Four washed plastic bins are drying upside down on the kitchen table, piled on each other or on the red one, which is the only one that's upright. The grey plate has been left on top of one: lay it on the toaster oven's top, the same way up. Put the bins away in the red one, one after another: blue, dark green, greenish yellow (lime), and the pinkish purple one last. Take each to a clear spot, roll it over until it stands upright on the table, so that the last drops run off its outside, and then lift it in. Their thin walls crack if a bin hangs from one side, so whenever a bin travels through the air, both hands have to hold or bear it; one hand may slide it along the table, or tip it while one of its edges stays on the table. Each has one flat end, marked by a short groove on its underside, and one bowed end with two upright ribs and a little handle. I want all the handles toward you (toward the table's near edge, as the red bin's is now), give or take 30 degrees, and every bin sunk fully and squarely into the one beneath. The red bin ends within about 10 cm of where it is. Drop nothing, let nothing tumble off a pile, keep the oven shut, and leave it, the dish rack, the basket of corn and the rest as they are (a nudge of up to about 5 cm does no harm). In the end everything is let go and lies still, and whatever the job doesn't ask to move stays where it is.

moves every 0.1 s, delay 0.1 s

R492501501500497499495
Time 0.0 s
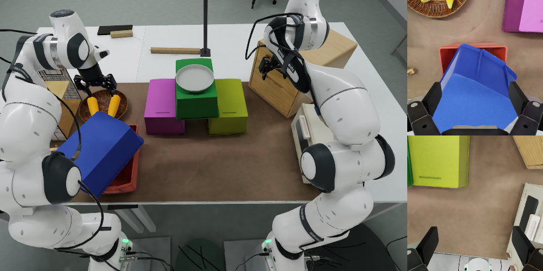C556 R577674441496600503599503511087e594633323 L399684425499600498600501505087e403631308

R483503502501493498495
R465506504501486496483
R451508506502481494488
R439510508504476491473
R433511510505473490484
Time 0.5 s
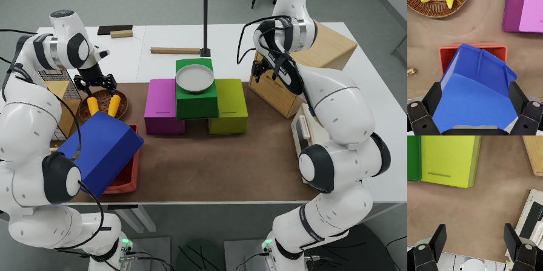C556 R566676440499600503597501524071e592634324 L399684425499600498600501505087e403631308

R427511511506470490471
R424511512506468490485
R420511512508467489478
R417511513509466489490
R417511512509466489491
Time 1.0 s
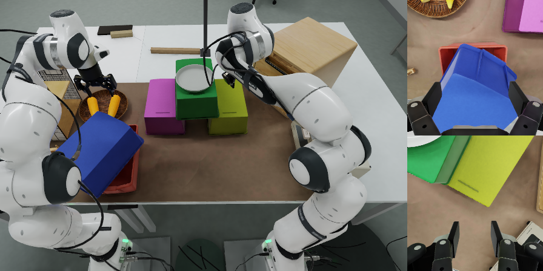C556 R536681441508599512580486558038e584635328 L399684425499600498600501505087e403631308

R418510512509467490500
R422509512510469490500
R425509512510470491500
R431508510510472491500
R435507509510474492500
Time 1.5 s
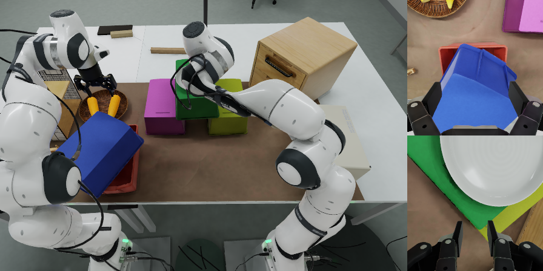C556 R505687442513595529548469582033e575639333 L399684425499600498600501505087e403631308

R449504509508479493500
R460502509507484495500
R476499509504490497500
R488496509503494498500
R495495508502496499500
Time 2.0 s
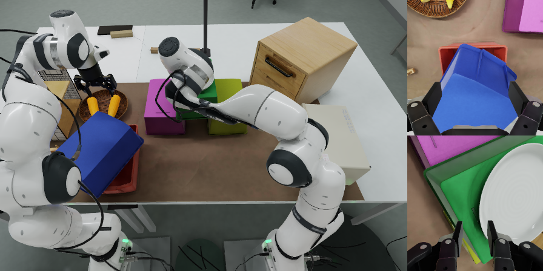C556 R488690442512591539527459587033e569642335 L399684425499600498600501505087e403631308

R497495507
R497496505
R497496505
R498497504
R498499503
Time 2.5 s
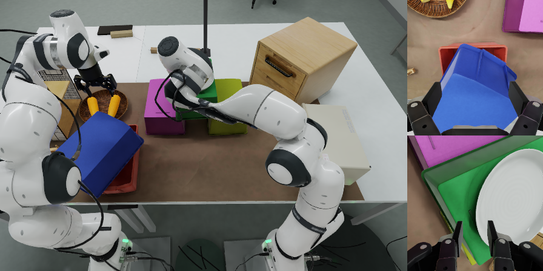C556 R487689443512591540525458587033e569643336 L399684425499600498600501505087e403631308

R499500502
hold
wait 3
R502507503
R503514506
R504520508
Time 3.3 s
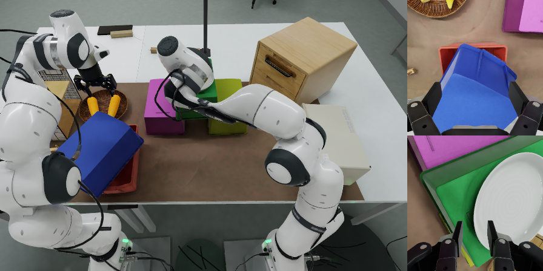C556 R487689444512591541524458587033e569643337 L399684425499600498600501505087e403631308

R505523509
R505522506
R506518504
R506513501
R506509499
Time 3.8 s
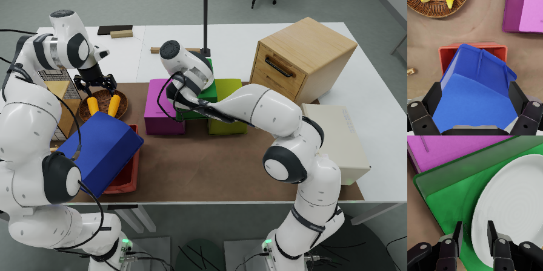C556 R487695448511591540524458588033e568645339 L399684425499600498600501505087e403631308

R505506498500501500467
R505504497500501500467
R505503497500501500468
R505503497500501500484
R505504496
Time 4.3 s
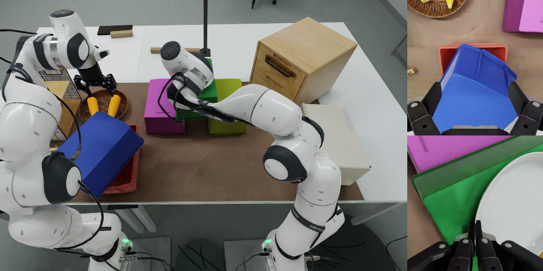C556 R487696449511591541524458587003e568645339 L399684425499600498600501505087e403631308

R505504496
R505504495
R505504495
R504503495
R504503496
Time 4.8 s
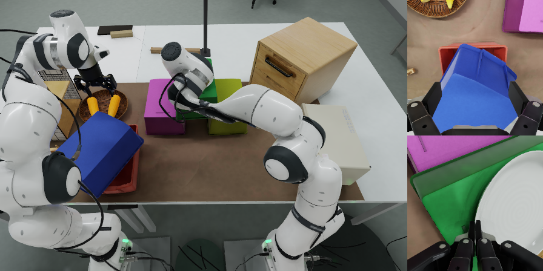C556 R487696449511590541524457587003e569644339 L399684425499600498600501505087e403631308

R502503497
R501503498
R500503498
R500503498
R500503498
R500503499
R500503498
R500503498
R500503498
R500503499
R500503499
R500503499
R500503499
R500503499
R500497498
R501491498500501499497
R512485494501504499497
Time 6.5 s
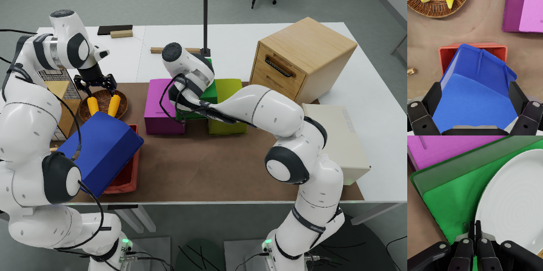C556 R488696448511590541524457587003e570643338 L399684425499600498600501505087e403631308

R522479489502508499497
R542479481504514499497
R559481474506518499497
R581483466506524498497
R597484460507528498498
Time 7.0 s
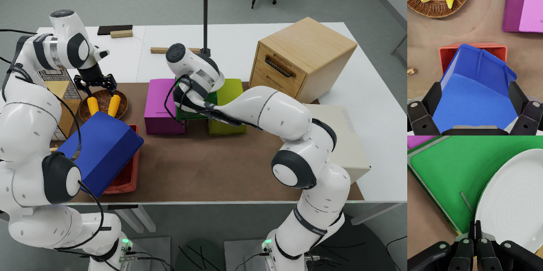C556 R501695443520590539537456582003e574639331 L399684425499600498600501505087e403631308

R613484455507532498498
R622484452507534499498
R630511451506536499498
R634538452505538500498
R636546454505538500498
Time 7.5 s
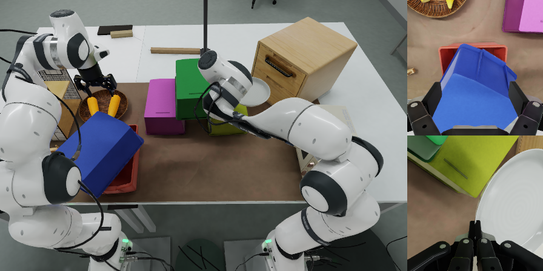C556 R546697428540588527567452556003e588631311 L399684425499600498600501505087e403631308

R635542458505537500498
R628520465506534501498
R622500471507532500498
R610487478508528500498
R601481484508525498498
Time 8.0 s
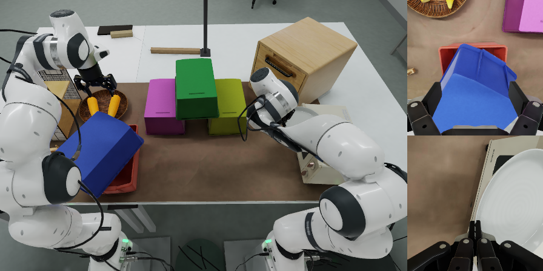C556 R604715409548588500587453513003e597631295 L399684425499600498600501505087e403631308

R582480490507520497498
R568481496506515496498
R542488504505508495498
R525494510504503495498
R512499514504500495498
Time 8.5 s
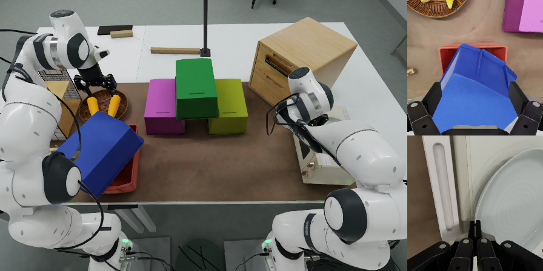C556 R627715403546588491588454492003e599631290 L399684425499600498600501505087e403631308

R507503515504499495498
R507506515504498495498
R506508515503497496498
R505508515503497496498
R505508515502497497498
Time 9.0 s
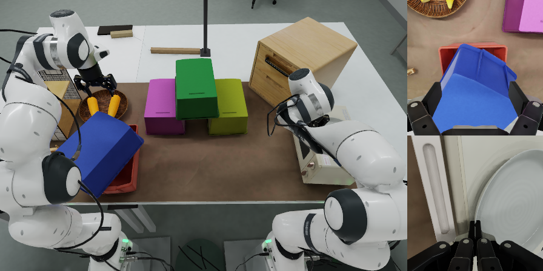C556 R628715403547588492587452490003e599631290 L399684425499600498600501505087e403631308

R505507515502497497514
R505506515502497497511
R503503515502497497520
R502494517503498497509
R502493517503498497508
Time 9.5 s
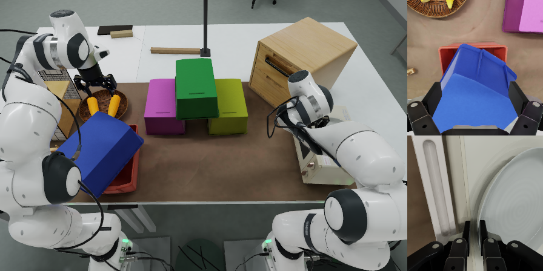C556 R628717402548588492587452490018e599631290 L399684425499600498600501505087e403631308

R500494517502498498500
R500495517502497498500
R500495517502497498500
R500495517502497498500
R500495517502497498500
R500495517502497498500
R501495515502498498500
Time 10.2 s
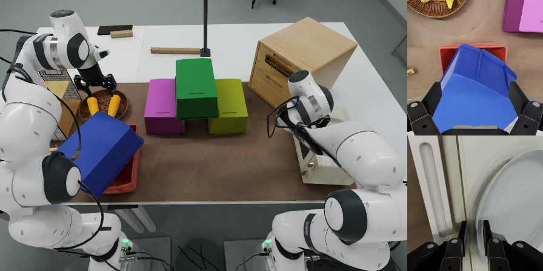C556 R628716403548588493587452490022e599631290 L399684425499600498600501505087e403631308

R502495512
R503494507
R503494503
R503493501
R503493499
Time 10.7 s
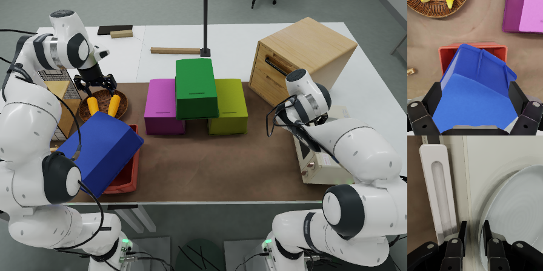C556 R628717407549587495587451492022e599631293 L399684425499600498600501505087e403631308

R501494498
R500496497
R499497496
R500498496
R500498496
R500498496
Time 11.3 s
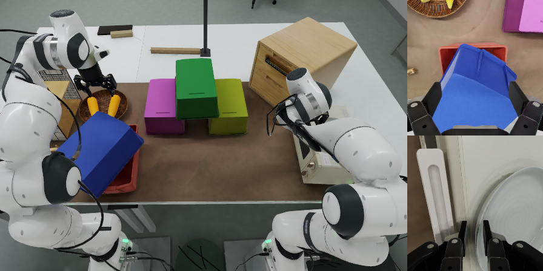C556 R629715407549587495586450491022e599631293 L399684425499600498600501505087e403631308

R500499497
R499500498
hold
R499502499
R499502499
R499502499
R499502499
R499502499
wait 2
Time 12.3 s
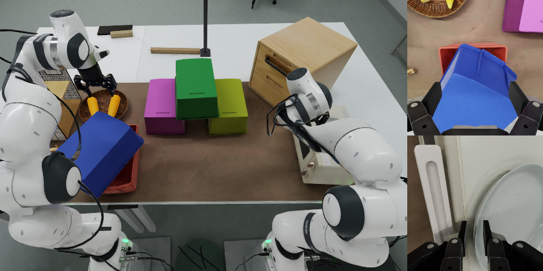C556 R629715406550587495586450491022e599631292 L399684425499600498600501505087e403631308

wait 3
R496494501501499500500 L498500500499500500500
R492488501503499501500 L497501500498500501500
R481476502506498503500 L493502501496501502500
R472466502509498505500 L489502501493501502500
R456459500511498510500 L484502501490502503500
R446456499512498515500 L479502503488503503500
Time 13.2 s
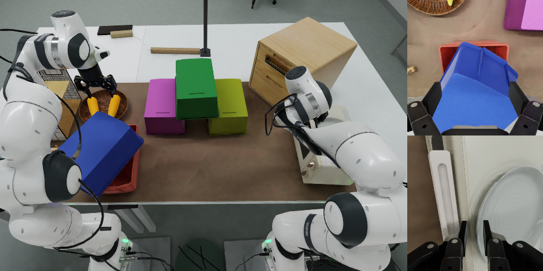C556 R624709407548588501587452490022e599632287 L398686424499600495600501505087e403631310

R433461496512497521500 L476503504487504502500
R424467495512496526500 L474503505486504501500
R413479492510495532500 L473504504486505500495
R406488491509494536500 L472504503486506499495
R399498490506493540500 L472504501485506497484
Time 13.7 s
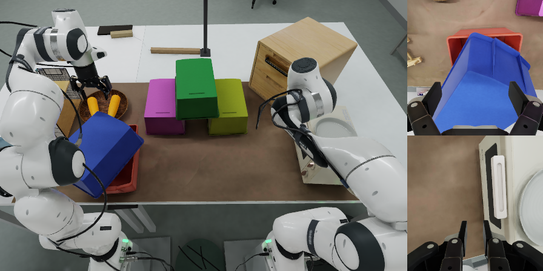C556 R593696404517597517598485489022e604635275 L390689423498597478600502501082e401634322

R395506488503492542500 L472504500485506496488
R390510485498492542492 L472506498485507494473
R387511484494492542492 L472507497485508492484
R385510483489493540487 L473508495485508490467
R385510483486495538495 L475509493485508488481
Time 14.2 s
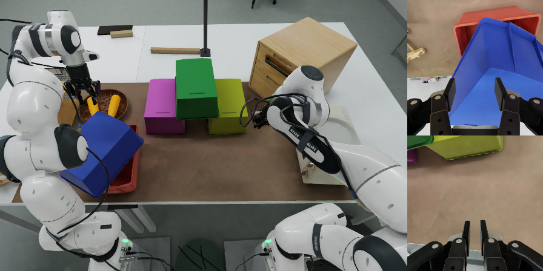C556 R554699397469594514595532496015e611637273 L381692421502592462600496495054e397638333

R384509485482497534491 L477511491485508486466
R384510486480498531495 L479512490486509484480
R384511487480499527492 L482513488486509483471
R385511488480500523500 L483513487486509482486
R386511490482501519495 L485514485486509481482
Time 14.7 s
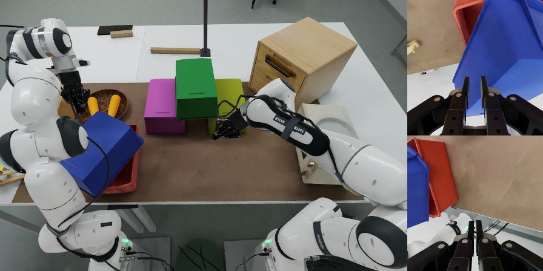C556 R510702385433574491574566486004e611634286 L372698415511582445597479488012e392645343

R385510491483502516500 L486515484486509480494
R385511491486502512500 L488516483487509479494
R386513492488502509500 L489516482487509478500
R389513493490503507500 L491515482488509478500
R391514493491504506500 L492514482489509478500
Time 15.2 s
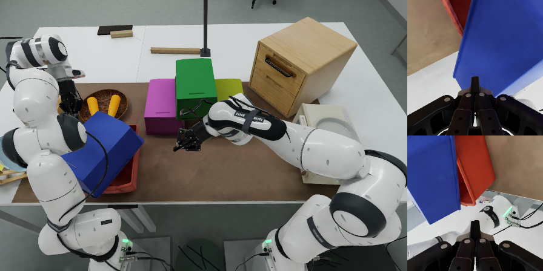C556 R470707373422558478562573470001e597631303 L366706407522567429588455484000e386651351

R397513494493505505500 L493513483490509478500
R402513495494506505500 L493512483491508478500
R412511497496506504500 L494510485492508480500
R421510499497506504500 L494509486493507482500
R438508504498506503500 L495505489495506486500
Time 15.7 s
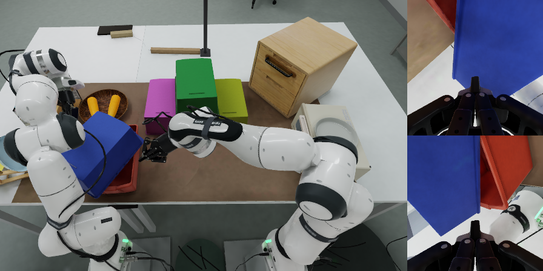C556 R437711364418552476557573463001e578633314 L364712401530551420572433484000e381657355

R451506507498506503500 L496502491496505490500
R468503510498505502500 L497498494498504493500
R480501512499504502500 L497496495499503496500
R487500512499503501500 L497495496499503497500
R490500511499503501500 L497495496499503498500
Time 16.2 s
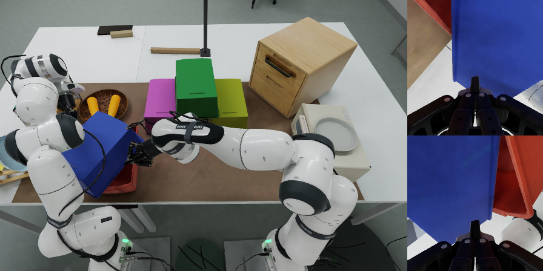C556 R425713363417551478555574461001e569636317 L363715399532546417565426484000e379659356

R491500510499503501500 L497495497
R492501510499503501500 L497495497
R493502509 L497496498
R494502506 L498497499
R497501504 L498498500
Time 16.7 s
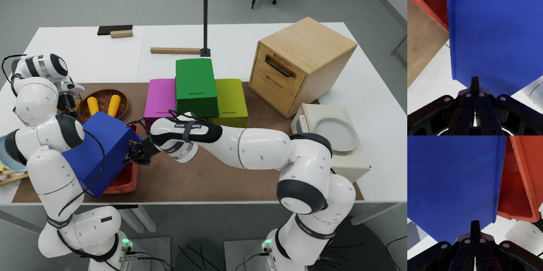C556 R423713365416550479554574460001e568637318 L363714398531545416564425483000e379659356

R499500502
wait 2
R502499499
R502499499
R502499499
R502499499
R502499499
R502499499
R501499498
R501499498
R501499498
R502500499
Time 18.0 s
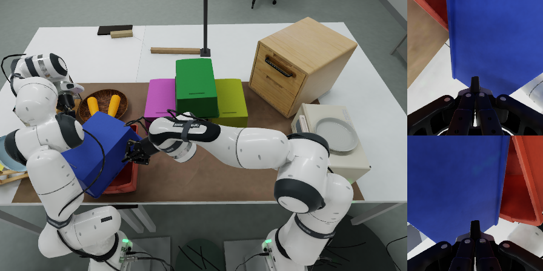C556 R422713365416550480553574459001e567637319 L363714398531545416563424483000e379659357

R502501500
R502501500
R502501499
R502501499
R502501499
R495501502 L507500496
R488501506 L514500492
R484501508 L518500490
R480501511 L521500487
R479502512 L520499487
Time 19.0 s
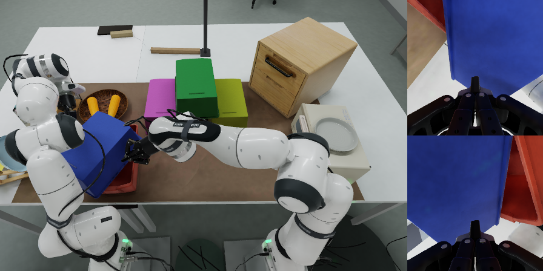C556 R422713366415549480553574459001e566638319 L364714397530543415562424483000e379659356

R479503511 L518499488502498501500
R481503511 L517500490502497501500
R483502511500501499500 L516500491502496501500
R479499517500503500500 L524497488499496499500
R475496524501504501500 L532495485497496498500
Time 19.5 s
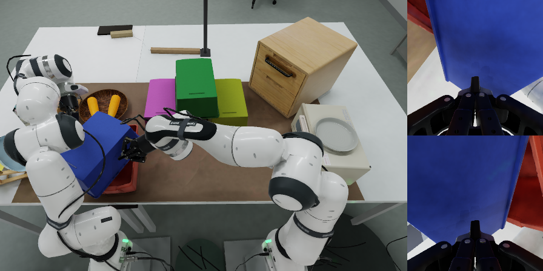C556 R418712368415549480552575460001e564639321 L367712395529542414561423483000e381657355

R475489523502505502500 L533488484497496497500
R477483520503504503500 L530482483497496496500
R484475516505503503500 L529472482500495494500
R489466515508501502500 L533463480502494492500
R499453514513498501500 L541451477505494488500
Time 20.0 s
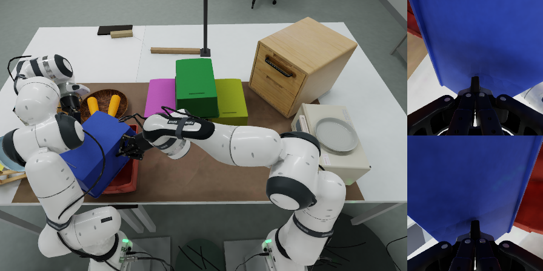C556 R416710370414548483551577461000e564639321 L370711394532542415560422484000e382654352

R507444513516497500500 L549443473507495485500
R520438510520495499500 L561437469511497481500
R530436506523493498500 L571435465513499479500
R542437503527491496500 L584436461517502476500
R550439501529490494500 L592438458520504475500
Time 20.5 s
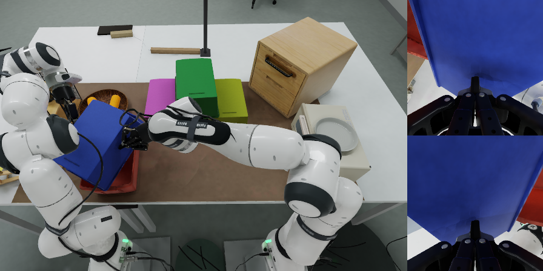C556 R425693370417554486556582486000e574635314 L379694393541551424550418472000e385646342

R557446499532489493500 L601447457523505474500
R561452499533489493500 L606456457525506474500
R563464500534488492500 L609472457526507474500
R564474501535487491500 L610484458527508475500
R562489502535487490500 L608501458527508476500
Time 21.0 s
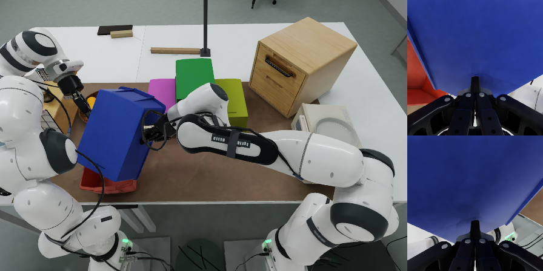C556 R451678365426567494563573528000e597631300 L405676387550562439524423441000e395634321

R559499502534487490500 L606512458527508477500
R553512502533486489500 L600527458526507478500
R548520502532486489500 L596536458525506479500
R540529503531486489500 L589547458524504480500
R535535505531486489500 L583554458523503481500
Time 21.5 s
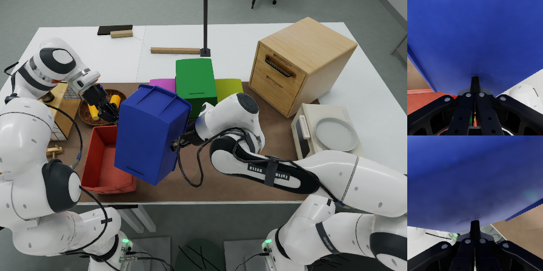C556 R478684360437578506562545564000e615634286 L431682383557570456500447415000e406631298

R525539507530485490500 L573561458522502483500
R518540510529485492500 L565565459521500485500
R509539512528485493500 L556565460520499487500
R502537514527486493500 L550565461519498488500
R494530515525486494500 L544559463517497489500
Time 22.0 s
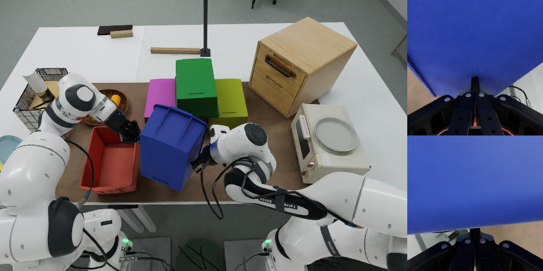C556 R495708357450585517551514585000e624639278 L447704377564572474489475404000e412634279

R488524516523486495500 L539555465516496490500
R482514518521487496500 L535545468514496491500
R476506519519488497500 L531537471512496493500
R471497519516490498500 L528526474509496494500
R467491519514492498500 L527518477508496494500
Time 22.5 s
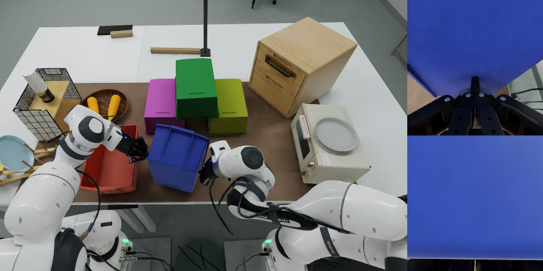C556 R501727358458587526536491593000e622639277 L451723372567574490490495401000e415639265

R465484517511494499500 L527509480505496494500
R463480516509495500500 L527504482503497495500
R469484513506496500500 L523504484501497496500
R474488511504497499500 L520504486500498496500
R483493510503498498500 L512506491500496497500
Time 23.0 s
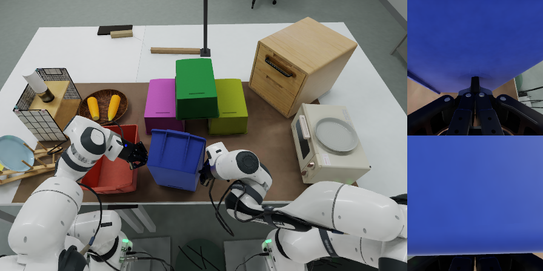C556 R501729360461587530531482593000e618638276 L450728371565576498493503400000e417643257

R492498509502499496500 L505507495501495498500e504510486
R504500508502500495500 L492507500502494499500e506508490
R517502507501500495500 L480507505503494500500
R516500507502500495500 L479506506503493500500
R513498507502500496500 L482506504502494500500
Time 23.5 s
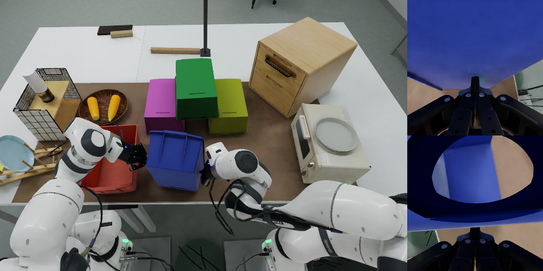C556 R503731360463588529531482593000e617638276 L449729370565576499493504400000e417644257

R507495506503500497500 L487506501501494500500
R504494506503500498500 L490505500501495500500
R503495507503500498500 L491505499501495500500
R503495507503500498500 L491505499501495500500
R502496506502500498500 L492505499501496500500
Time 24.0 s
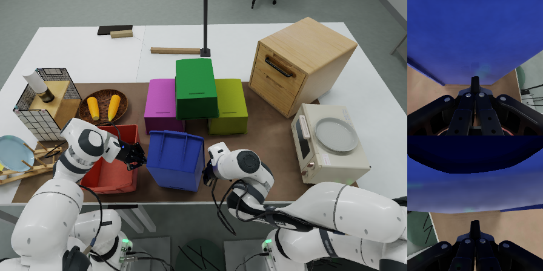C556 R505731361464589530531481593000e619638275 L446730371565576500495505400000e418644257

R501497504 L495503500501497500500
R499497502 L498501500
R498497501
R497498500
R497499500
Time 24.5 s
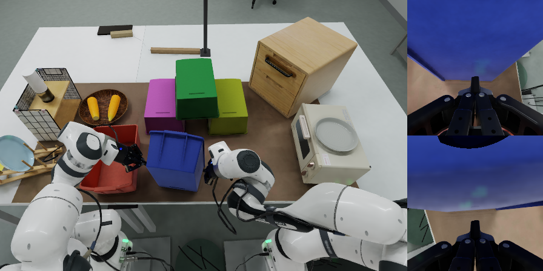C556 R506730362466589531530479593000e619639274 L444731371565576503498506400000e419645255

R498500500 L502500501
L502500501
L502500501
L502500501
L502500501
L502500501
R501501500499501499500 L500500502497499500500
R503500500498501499500 L498500502496500500500
R507499502494504499500 L494499505491500500500
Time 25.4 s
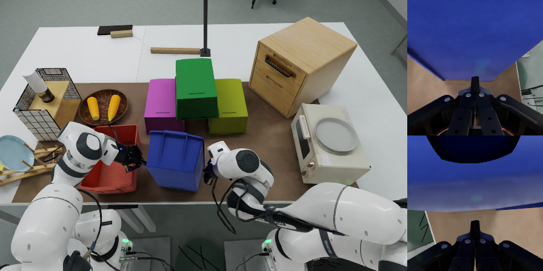C556 R506730362466589531530479593000e618639274 L444731371565576503499506400000e419645255

R511498504491506499500 L490497509487500500500
R516497510485512501500 L487495516479499500500
R518495515481517504500 L486493521473498499500
R519494524475525506500 L488492531466496499500
R519493530470531507500 L490492539461495499500
